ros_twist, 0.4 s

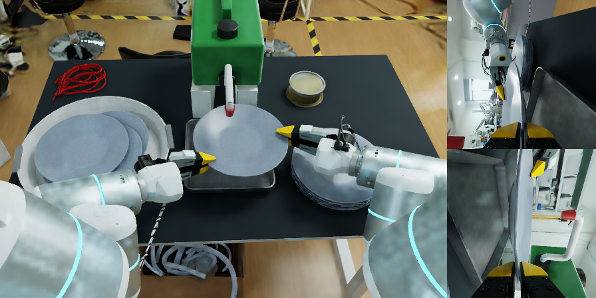R 710 -135 103, 42 89 -17, 5 16 99, 5. L 616 48 110, 43 -86 -28, -18 23 -96, 3. Camera 57 38 845, 63 -2 -78, -2 -100 1

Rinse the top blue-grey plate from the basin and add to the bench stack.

right_twist: {linear: {x: -0.006, y: -0.043, z: -0.002}, angular: {x: -0.02, y: 0.00, z: 0.00}}
right_gripper: {position: 0.000}
left_twist: {linear: {x: -0.007, y: -0.044, z: -0.003}, angular: {x: -0.01, y: 0.00, z: 0.02}}
left_gripper: {position: 0.000}
